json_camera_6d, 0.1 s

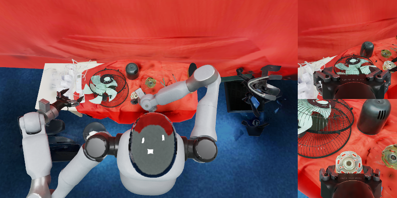R -91 -14 1306, -30 -12 95, 81 -56 18, 77. L -427 -41 1050, 36 -53 77, 90 41 -14, 102. Camera 1287, 0 -30 -95
{"right": {"position": [-0.091, -0.014, 1.306], "rotation": [-0.504, -0.822, -0.265, 0.811, -0.556, 0.184], "gripper": 0.077}, "left": {"position": [-0.427, -0.041, 1.050], "rotation": [0.243, -0.743, -0.624, 0.900, 0.413, -0.141], "gripper": 0.102}}

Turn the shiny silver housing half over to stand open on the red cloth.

{"right": {"position": [-0.090, -0.014, 1.297], "rotation": [-0.506, -0.820, -0.270, 0.808, -0.559, 0.187], "gripper": 0.050}, "left": {"position": [-0.427, -0.041, 1.050], "rotation": [0.243, -0.743, -0.624, 0.900, 0.413, -0.141], "gripper": 0.102}}
